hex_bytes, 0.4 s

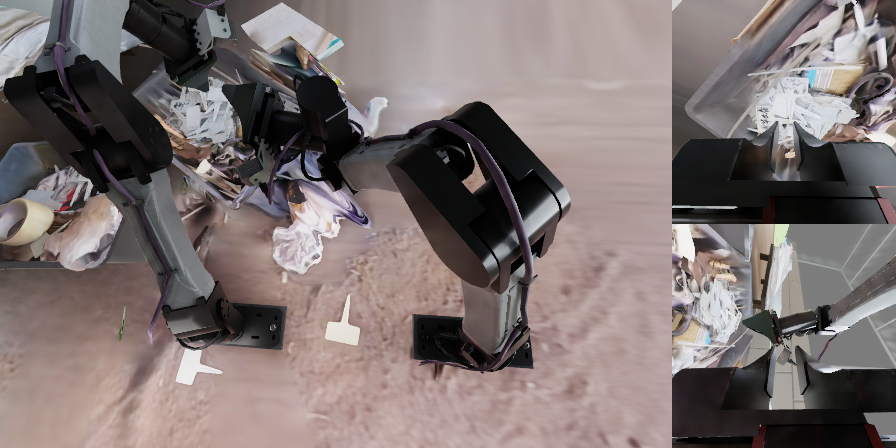R -200 390 349, -97 -2 23, -2 -98 -18, 30. L -316 479 481, 31 92 23, 26 16 -95, 22. Camera 573, -5 95 29, 100 5 0

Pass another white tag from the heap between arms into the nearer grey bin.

800800800800800800A737998378F17887FC7DCC13
